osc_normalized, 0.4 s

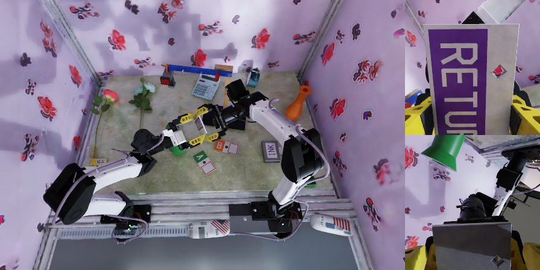R 253 -13 256, -29 92 -25, -80 -38 -46, 80. L 226 -3 297, 28 -93 23, -80 -36 -48, 60. Camera -188 -22 942, 51 1 -86, -2 -100 -2

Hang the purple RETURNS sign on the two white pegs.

[0.008, -0.005, 0.012, 0.004, -0.009, 0.000, -0.71, 0.003, -0.003, -0.007, 0.009, 0.009, -0.003, -0.07]
